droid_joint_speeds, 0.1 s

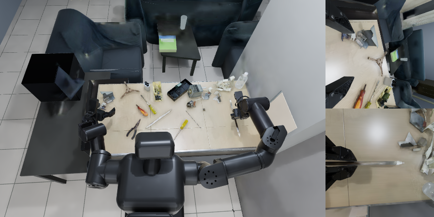R joints -117 -76 124 -85 -95 65 -9, 442 -556 75, 23 -16 -96, 8 -98 18, 11. L joints -2 11 17 -134 -29 72 -61, 484 333 114, 78 -23 -59, -28 -96 0, 103. Camera -140 -28 1260, 47 -1 -88, 2 -100 2

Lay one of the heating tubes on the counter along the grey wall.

[0.01, 0.04, 0.08, 0.24, 0.49, -0.07, 0.58, 1.00, 0.00, 0.00, 0.00, 0.00, 0.00, 0.00, 0.00, 0.00]
